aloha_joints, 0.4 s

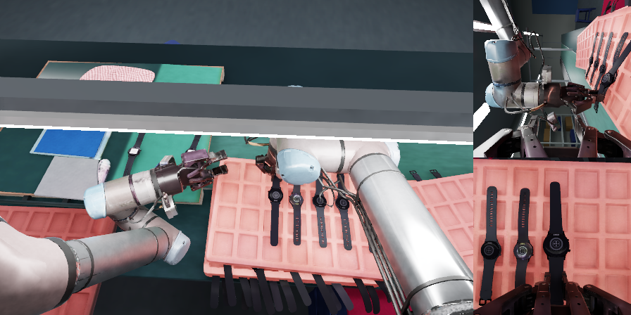R joints 92 -82 102 -110 -89 4, 524 -156 178, -1 1 -100, 3 100 1, 18. L joints 59 -66 127 -241 -126 -89, 483 -9 309, 40 -92 0, 0 0 -100, 60. Camera 118 -58 899, 54 3 -84, 5 -100 0
[1.032, -1.156, 2.224, -4.205, -2.200, -1.560, 0.68, 1.598, -1.424, 1.784, -1.916, -1.561, 0.069, 0.21]

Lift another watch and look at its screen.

[1.032, -1.156, 2.224, -4.206, -2.200, -1.560, 0.69, 1.595, -1.327, 1.823, -2.057, -1.568, 0.076, 0.37]
